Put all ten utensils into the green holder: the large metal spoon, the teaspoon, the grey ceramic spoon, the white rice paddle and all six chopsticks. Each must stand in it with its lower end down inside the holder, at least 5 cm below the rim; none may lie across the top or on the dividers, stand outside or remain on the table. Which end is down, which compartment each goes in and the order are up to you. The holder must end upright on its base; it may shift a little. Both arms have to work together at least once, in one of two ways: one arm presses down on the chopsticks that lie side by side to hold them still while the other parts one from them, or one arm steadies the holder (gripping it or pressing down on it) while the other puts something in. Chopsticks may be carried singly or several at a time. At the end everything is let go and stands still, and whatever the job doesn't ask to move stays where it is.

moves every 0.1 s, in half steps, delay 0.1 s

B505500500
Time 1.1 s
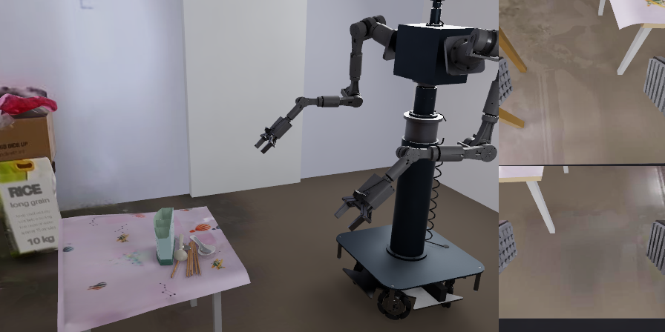C520 R509692824431569477470502595082e635637868 L575689617429567478468497595083e704636656 E500541

R503504497 L496494499 B510500501
R503504499 L496494499 B515500501
L498496499 B518500501
L498494499 B518501501
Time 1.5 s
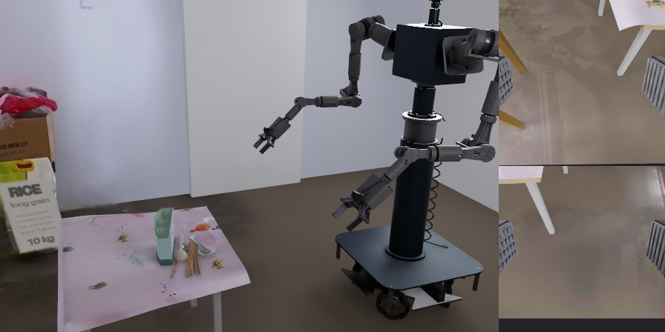C520 R507692823431569477470502595082e633637868 L573689616429567478468497595082e702636656 E500541

L498494499 B518501500
B518501500
B518501501
B518501501
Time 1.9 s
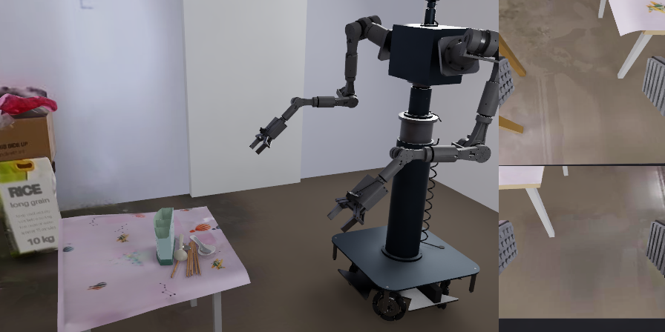C520 R502692822431569477470502595082e629637866 L568689614429567478468497595082e698636654 E500541

B518501501
B518501501
B518501501
B518501501
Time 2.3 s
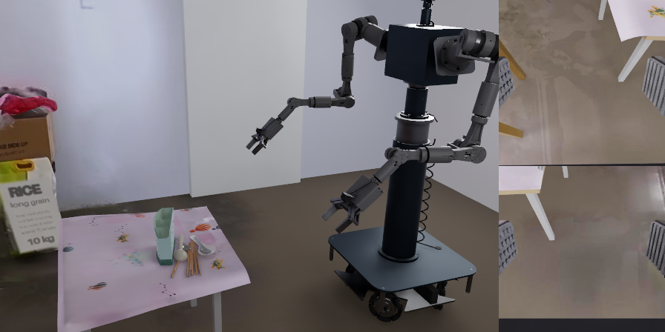C520 R498692820431569477470502595082e624637864 L563689613429567478468497595082e693636652 E500541

B518501501
B518501501
B518501500
B518501500
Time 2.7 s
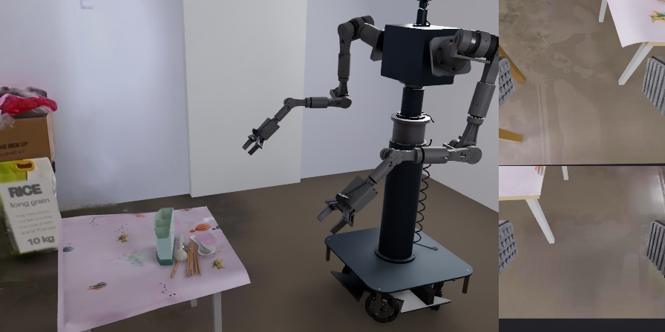C520 R493692818431569477470502595082e620637863 L559689611429567478468497595082e688636651 E500541

B518501501
B518501501
B518501501
B518501501
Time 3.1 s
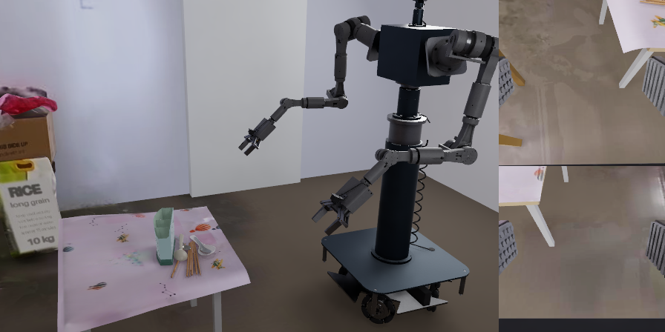C520 R489692816431569476470502595082e615637861 L554689609429567478468497595082e684636649 E500541

B518501501
B518501501
B518501501
B518501501
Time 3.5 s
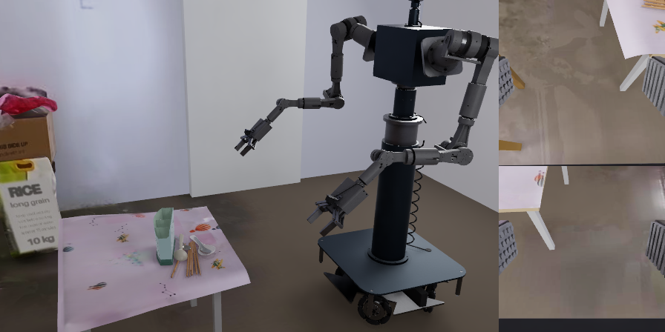C520 R484692814431569476470502595082e610637859 L550689607429567478468497595082e680636647 E500541

B518501501
B518501501
B518501501
B518501501
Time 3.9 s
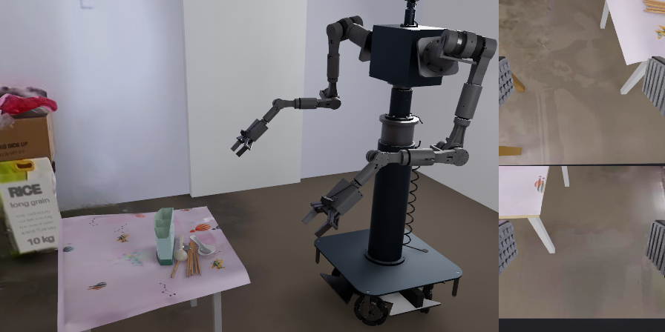C520 R479692812431569476469502595082e605637857 L546689605429567478468497595082e675636646 E500541

B518501501
B518501501
B518501501
B518501501
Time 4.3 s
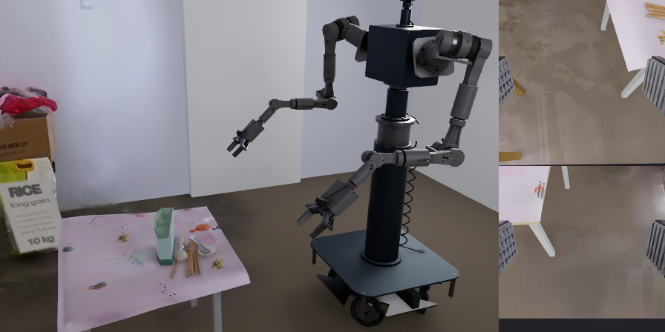C520 R474692810432569476469502595082e601637856 L541689604429567478467497594082e671636644 E500541

B518501501
B518501501
B518501501
B518501501
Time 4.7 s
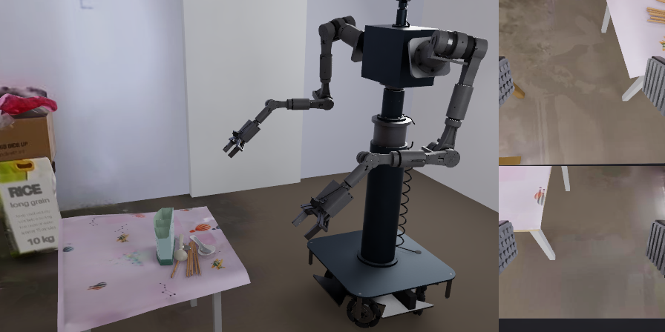C520 R470692808432569476469502595082e596637854 L537689602429567478467497594082e666636642 E500541

B518501501
B518501501
B518501501
B518501501
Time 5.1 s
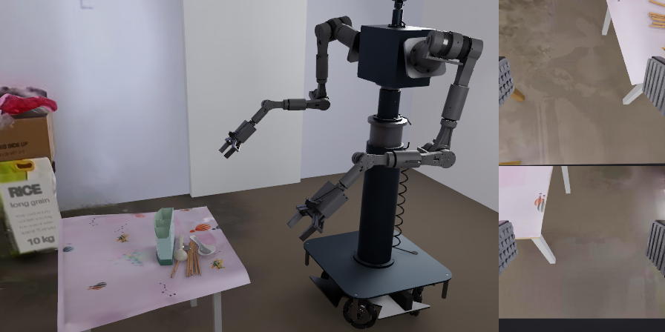C520 R465692806432569476469502595082e591637852 L533689600429567478467497594082e662636641 E500541

B518501501
B518501501
B519501501
B519501501
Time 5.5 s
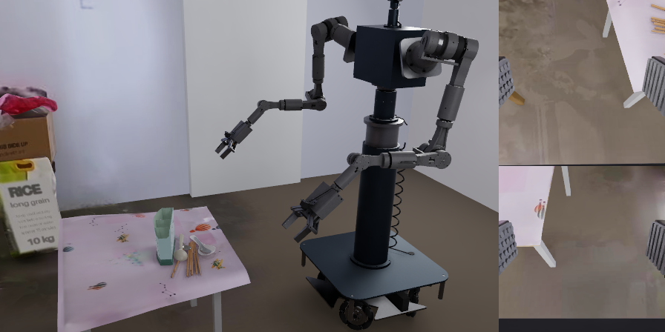C520 R460692804432569476469502595082e586637850 L529689598429567478467497594082e658636639 E500541

B519501501
B518501501
B518501501
B518501501
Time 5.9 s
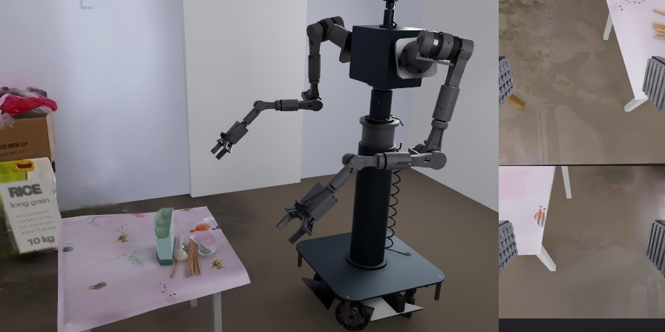C520 R456692802432569476468502595082e581637848 L524689596429567477467497594082e653636637 E500541

B518501501
B518501501
B518501501
B518501501
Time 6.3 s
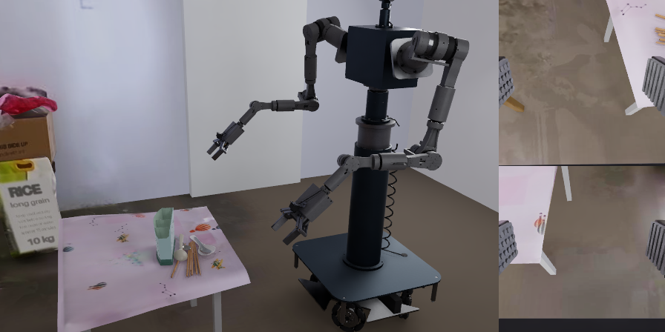C520 R451692800432569475468502595082e576637846 L520689594429567477467497594082e649636636 E500541

B518501501
B518501501
B518501501
B518501501
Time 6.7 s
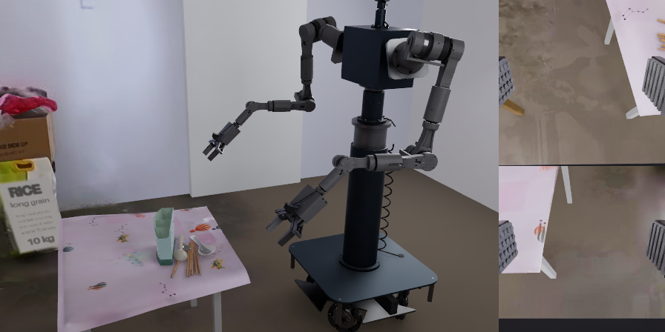C520 R446692798432569475468502595082e572637845 L516689592429567477466497594082e644636634 E500541

B518501501
B518501501
B518501501
B518501501
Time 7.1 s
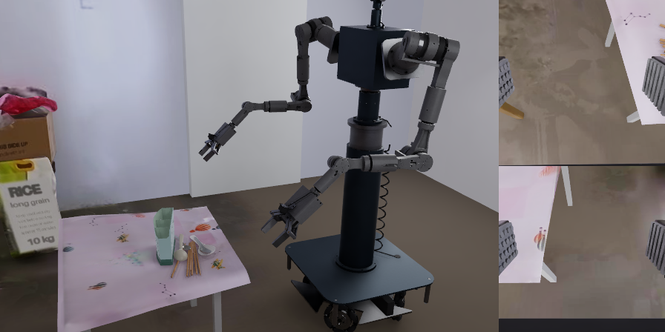C520 R442692796432569475468502595082e567637843 L511689590429567477466497594082e640636632 E500541

B518500501
B518500501
B518501501
B518501501
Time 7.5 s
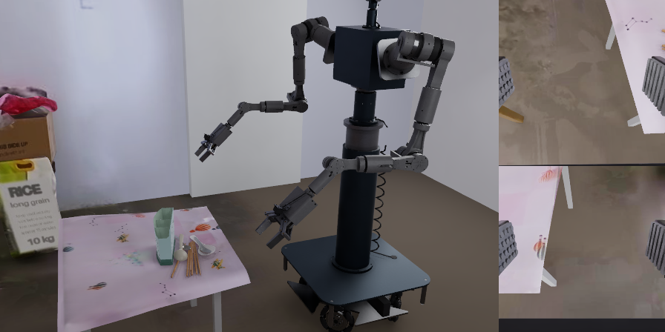C520 R437692794432569475468502595082e562637841 L507689588429567477466497594082e636636630 E500541

B518501501
B518501501
B518501501
B518501501
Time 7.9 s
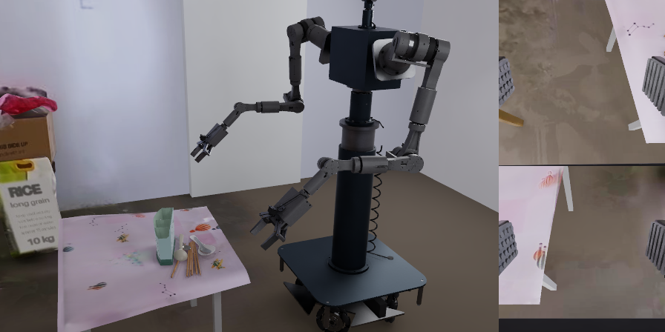C520 R432692792432569475468502595082e557637839 L503689586429567477466497594082e631636629 E500541

B518501501
B518501501
B518501501
B518501501
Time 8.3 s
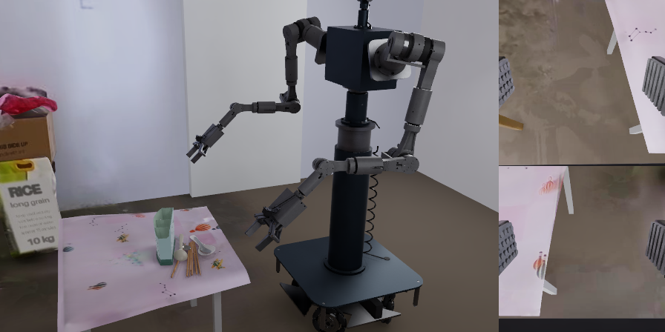C520 R428692789432569475467502594082e553637837 L499689584429567477466497594082e627636627 E500541

B518501501
B518501501
B518501501
B518501501
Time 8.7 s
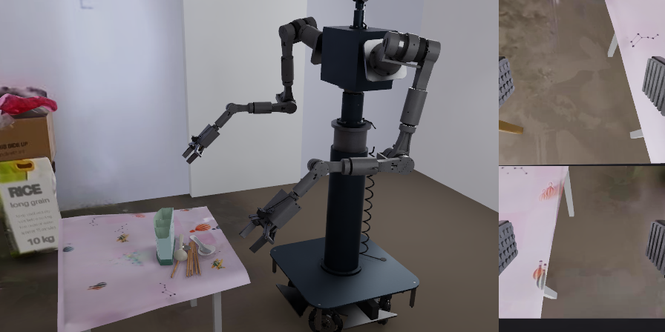C520 R423692787432569475467502594082e548637835 L494689582429567476465497594082e623636625 E500541

B518501500
B518501501
B519501501
B519501501
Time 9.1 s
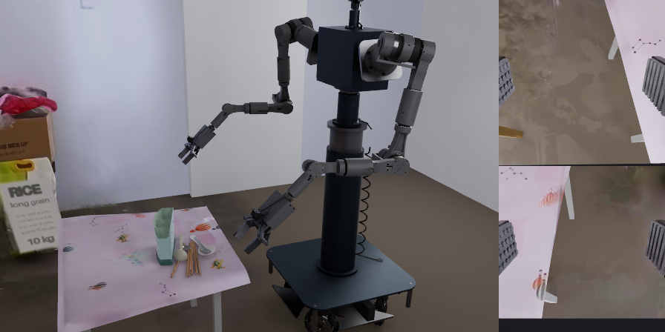C520 R418692785432569475467502594082e543637833 L490689580429567476465497594082e618636623 E500541

B519501501
B518501501
B518501501
B518501501
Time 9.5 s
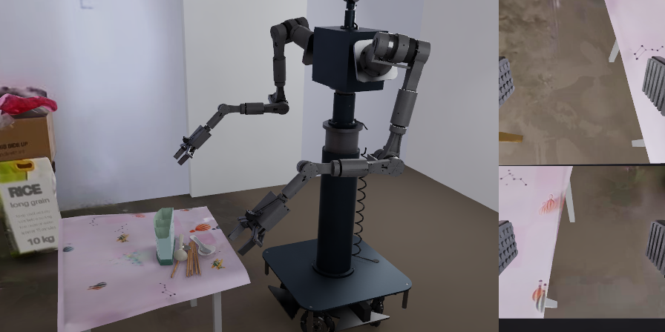C520 R413692783432569474467502594082e538637831 L486689578430567476465497594082e614636621 E500541

B518501501
B518501501
B518501501
B518501501
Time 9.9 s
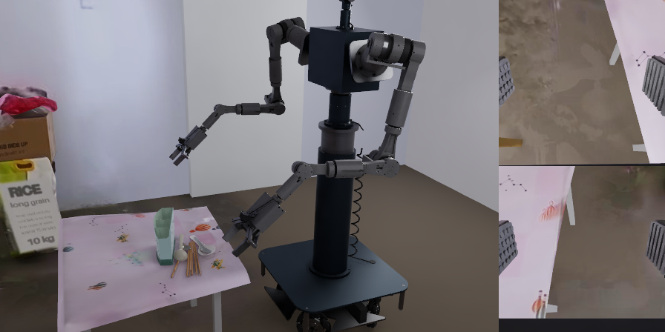C520 R409692781432569474467502594082e534637829 L481689576430567476465497594082e609636620 E500541

B518501501
B518501501
B518501501
B518501501
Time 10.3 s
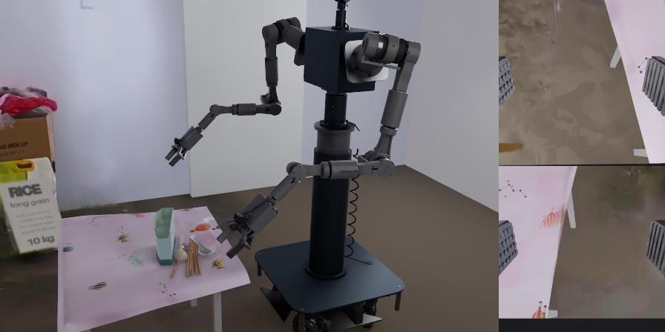C520 R404692779432569474467502594082e529637827 L477689574430567476465497594082e605636618 E500541

B518501501
B518501501
B518501501
B518501501
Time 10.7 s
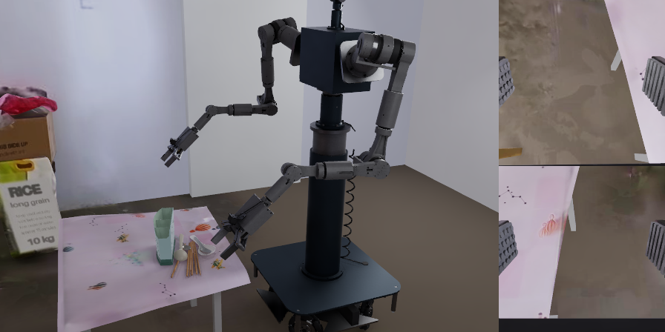C520 R400692776432569474466502594082e524637826 L473689572430567476465497593082e601636616 E500541

B518501501
B518501501
B518501501
B518501501
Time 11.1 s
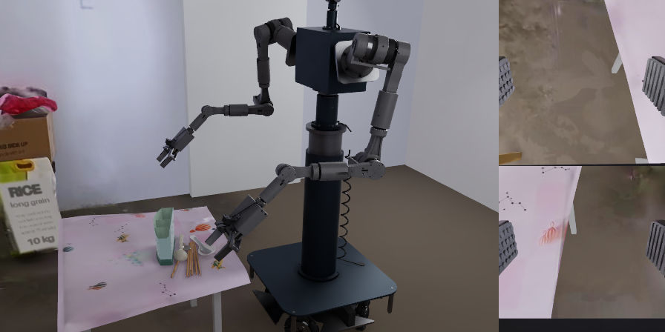C520 R395692774432569474466502594082e520637824 L469689570430567476464497593082e596636614 E500541

B518501501
B518501501
B518500501
B518500501
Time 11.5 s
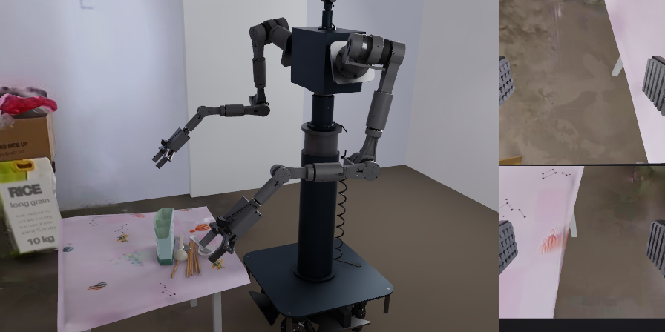C520 R390692772432569474466502594082e515637822 L464689568430567476464497593082e592636612 E500541

B518501501
B518501501
B518501501
B518501501
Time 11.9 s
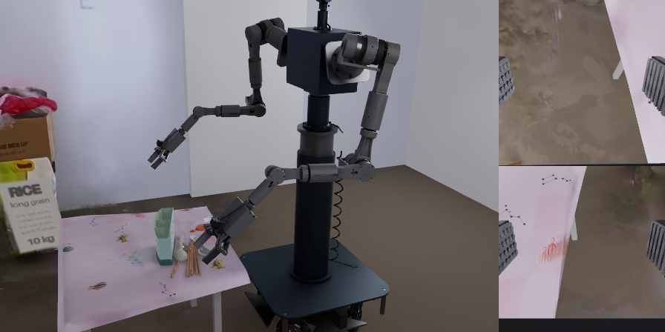C520 R386692770432569474466502594082e510637820 L460689566430567475464497593082e588636611 E500541

B518501501
B518501501
B519501501
B519501501
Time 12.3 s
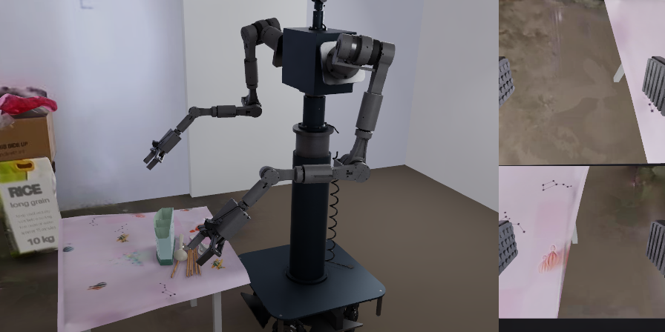C520 R381692768432569474466502594082e505637818 L456689564430567475464497593082e583636609 E500541

B519501501
B518501501
B518501501
B518501501
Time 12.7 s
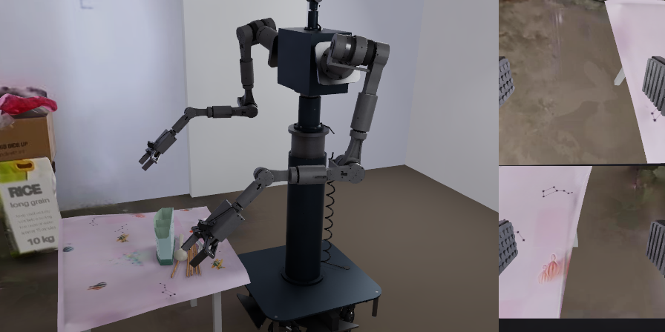C520 R376692765433569473465502594082e501637816 L451689561430567475464497593082e579636607 E500541

B518501501
B518501501
B518501501
B518501501
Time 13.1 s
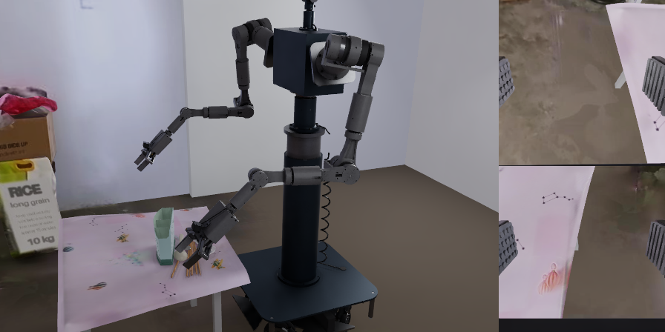C520 R372692763433569473465502594082e496637814 L447689559430567475464497593082e575636605 E500541

B518501501
B518501501
B518501501
B518501501
